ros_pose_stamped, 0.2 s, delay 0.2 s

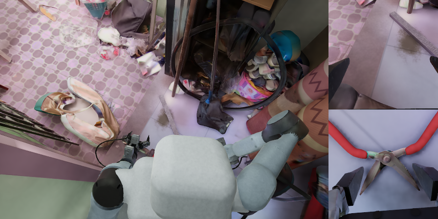R 229 -276 16, 10 4 -99, 37 -93 0, 70. L 292 208 211, 79 -12 -60, -15 -99 1, 101. Camera 3 53 1427, 35 2 -94, 7 -100 1
right_pose: {position: {x: 0.2288, y: -0.2760, z: 0.0159}, orientation: {x: -0.980, y: -0.190, z: -0.052, w: 0.008}}
right_gripper: {position: 0.0700}
left_pose: {position: {x: 0.2924, y: 0.2081, z: 0.2107}, orientation: {x: 0.892, y: -0.065, z: 0.446, w: 0.037}}
left_gripper: {position: 0.1014}

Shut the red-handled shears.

right_pose: {position: {x: 0.2295, y: -0.2755, z: 0.0147}, orientation: {x: -0.980, y: -0.192, z: -0.052, w: 0.008}}
right_gripper: {position: 0.0000}
